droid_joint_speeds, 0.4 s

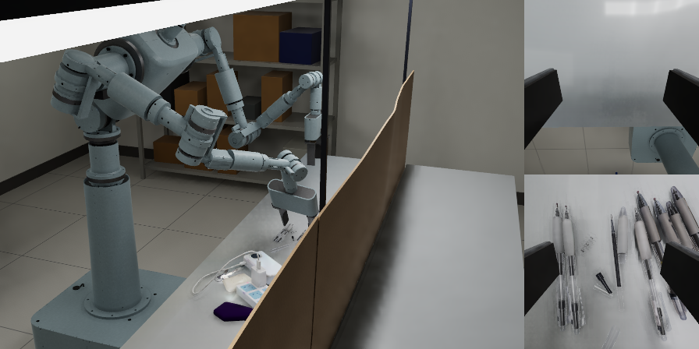R joints 21 85 -2 -58 89 51 -32, 508 26 48, 2 46 -89, 99 -16 -7, 88. L joints -155 -90 101 -113 -6 131 -15, 454 408 150, 1 -2 -100, 0 -100 2, 88. Camera 1001 -1676 867, -32 88 -34, 94 34 0

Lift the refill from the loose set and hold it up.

[-0.06, -0.05, 0.03, -0.02, 0.01, -0.09, -0.35, 0.00, 0.00, 0.00, 0.00, 0.00, 0.00, 0.00, 0.00, 0.00]
